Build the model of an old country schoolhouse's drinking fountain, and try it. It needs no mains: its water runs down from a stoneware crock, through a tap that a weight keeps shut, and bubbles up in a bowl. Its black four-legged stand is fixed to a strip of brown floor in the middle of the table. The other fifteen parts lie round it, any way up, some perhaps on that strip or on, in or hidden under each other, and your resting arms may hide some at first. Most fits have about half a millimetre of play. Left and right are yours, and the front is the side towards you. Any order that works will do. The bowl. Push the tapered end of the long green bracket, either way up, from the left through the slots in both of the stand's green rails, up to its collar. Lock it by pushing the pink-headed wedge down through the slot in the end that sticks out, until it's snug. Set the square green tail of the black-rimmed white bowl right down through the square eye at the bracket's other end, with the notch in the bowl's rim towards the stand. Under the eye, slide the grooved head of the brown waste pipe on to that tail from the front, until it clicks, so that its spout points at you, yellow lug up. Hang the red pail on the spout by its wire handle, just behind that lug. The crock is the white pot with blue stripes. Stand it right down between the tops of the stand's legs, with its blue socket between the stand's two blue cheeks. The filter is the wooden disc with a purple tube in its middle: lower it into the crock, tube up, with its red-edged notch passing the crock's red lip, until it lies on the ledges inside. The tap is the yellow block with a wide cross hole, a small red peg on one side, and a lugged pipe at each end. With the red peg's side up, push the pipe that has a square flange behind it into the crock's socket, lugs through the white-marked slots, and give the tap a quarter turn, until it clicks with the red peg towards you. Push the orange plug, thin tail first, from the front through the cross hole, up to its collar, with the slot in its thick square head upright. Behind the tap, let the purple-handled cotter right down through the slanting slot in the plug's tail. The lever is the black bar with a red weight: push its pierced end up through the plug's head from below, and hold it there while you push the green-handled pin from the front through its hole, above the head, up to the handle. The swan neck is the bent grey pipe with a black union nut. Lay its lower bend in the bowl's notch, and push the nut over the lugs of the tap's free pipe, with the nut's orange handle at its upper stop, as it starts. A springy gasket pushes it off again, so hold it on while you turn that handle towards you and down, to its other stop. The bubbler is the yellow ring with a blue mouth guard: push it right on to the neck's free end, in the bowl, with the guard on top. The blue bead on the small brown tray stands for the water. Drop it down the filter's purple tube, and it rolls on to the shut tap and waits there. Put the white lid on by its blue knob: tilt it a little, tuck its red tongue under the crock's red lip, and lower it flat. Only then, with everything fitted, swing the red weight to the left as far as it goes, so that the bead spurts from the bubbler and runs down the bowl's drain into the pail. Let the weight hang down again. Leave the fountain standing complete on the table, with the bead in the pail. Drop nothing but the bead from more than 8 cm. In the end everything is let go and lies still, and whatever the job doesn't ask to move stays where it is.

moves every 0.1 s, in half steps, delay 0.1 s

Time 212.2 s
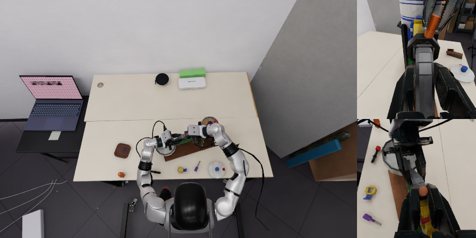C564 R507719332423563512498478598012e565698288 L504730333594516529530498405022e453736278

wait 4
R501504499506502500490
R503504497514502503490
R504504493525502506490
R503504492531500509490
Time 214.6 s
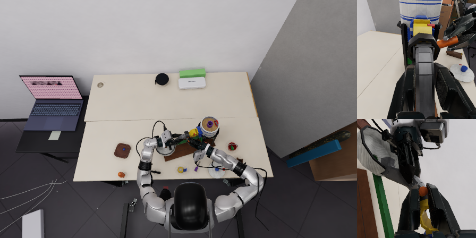C564 R509724327414506550518411542012e584715274 L504730332595516529529498404022e453736278

R500510497523500503490
R499510496523500503490
R500510497521500502490
R499512496520500500490
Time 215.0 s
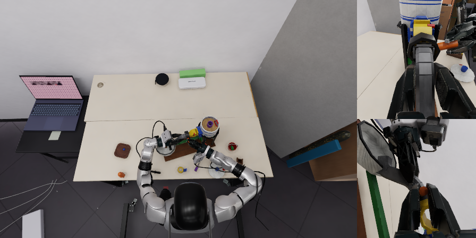C564 R509724326414495551523407530012e584719273 L504730333594515529529498404022e453736278

R499512496513498499490
R499512496506498497490
R499512496
R500512497
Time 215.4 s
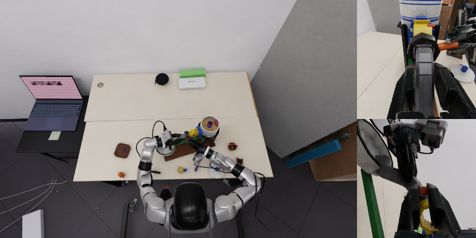C564 R509724326414491551524406524012e583720273 L504730333594515529530499404022e453736278

R500512497
R500512497
R500512497
R500510497
